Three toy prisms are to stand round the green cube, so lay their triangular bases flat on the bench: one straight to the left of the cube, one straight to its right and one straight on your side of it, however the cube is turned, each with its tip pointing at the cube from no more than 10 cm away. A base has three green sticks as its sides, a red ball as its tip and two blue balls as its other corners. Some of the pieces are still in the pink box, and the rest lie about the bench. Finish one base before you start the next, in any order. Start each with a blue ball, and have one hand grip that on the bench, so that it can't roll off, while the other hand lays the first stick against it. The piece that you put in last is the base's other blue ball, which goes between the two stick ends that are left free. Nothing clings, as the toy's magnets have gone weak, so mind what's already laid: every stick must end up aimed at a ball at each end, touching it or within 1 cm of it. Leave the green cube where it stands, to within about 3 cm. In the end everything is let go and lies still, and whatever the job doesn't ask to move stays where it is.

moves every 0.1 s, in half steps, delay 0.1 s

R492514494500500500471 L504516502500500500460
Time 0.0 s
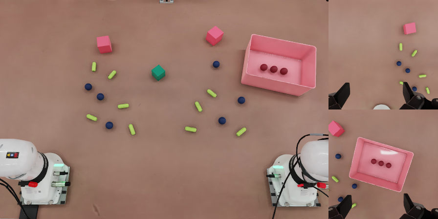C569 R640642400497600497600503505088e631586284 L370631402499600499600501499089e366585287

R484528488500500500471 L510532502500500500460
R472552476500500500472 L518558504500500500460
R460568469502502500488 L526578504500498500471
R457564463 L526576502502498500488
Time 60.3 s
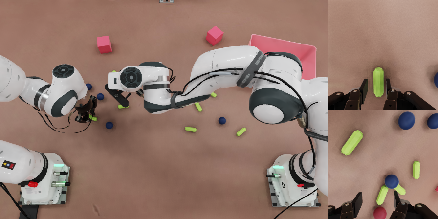C569 R454738374483590541433459562057e569632316 L408752338496599489540512591035e378588295

R469492442490548532500 L502508502500498502465
R469492442490548532500 L502506502500500502465
R467492443490548532500 L502502500500500500466
R467492443488548532500 L500498500500500500482
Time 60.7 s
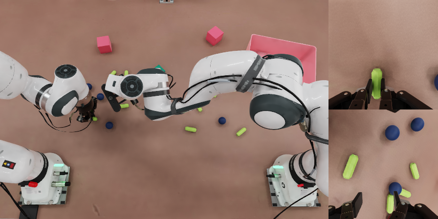C569 R450738366478589541457454577057e568630312 L409754338495599489539512591018e378588298

R465492441488548532500 L500498500500500500483
R465492441488548532500 L500498500500500500483
R465492441486548532500 L500480500
R465492441486546532500 L500460500
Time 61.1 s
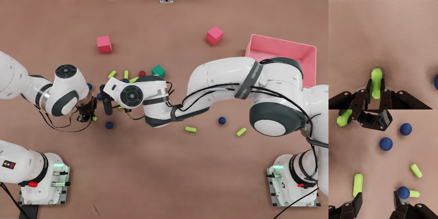C569 R446737359473587541483454587057e566628308 L409753338495599489539512591017e378588298

R467494445488542530500 L506434506
R471494448488540528500 L510406512
R473494456490534524500 L512394514
R475494458490530522500 L524398528506504498490
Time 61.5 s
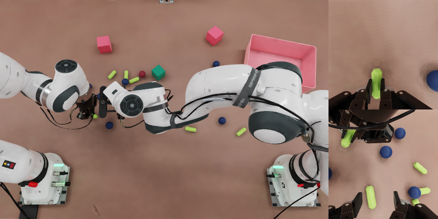C569 R442737352469586541508459591057e564628304 L410749341495599487538514591017e377587294

R473492460490530520500 L537412539506506496490
R473492460490530520500 L549426547506506496490
R477494466492522516500 L543446533502506496490
R475494464492522518500 L547466539500506498490
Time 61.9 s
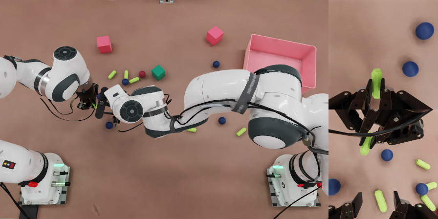C569 R440736347467585542524465590057e563627301 L414738349496600491539510592017e375586286

R475496462492524518500 L549480547500506498490
R475496458490526520500 L555492559500506498490
R477496462492522516500 L547500549
R475494460492522516500 L549506555498504502490
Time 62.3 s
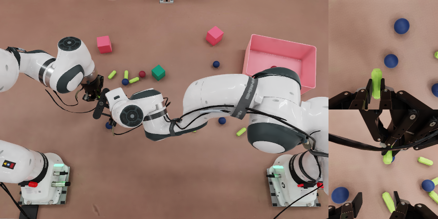C569 R438736344464584542537472589057e562627299 L421734357498600494541506591017e376586289

R475494460492524518500 L553510561
R473494458490526520500 L559508569500504500490
R475494462492520518500 L551506557
R475496460492520518500 L551506559
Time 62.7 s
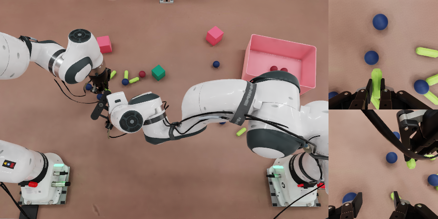C569 R436736340462582542548479585057e561627296 L428736367498600495542505590017e378589299

R475498460492522518500 L553506563500504502490
R475498458490524520500 L557504571
R475500460492520516500 L549502557500504502490
R475504462492518516500 L551502559
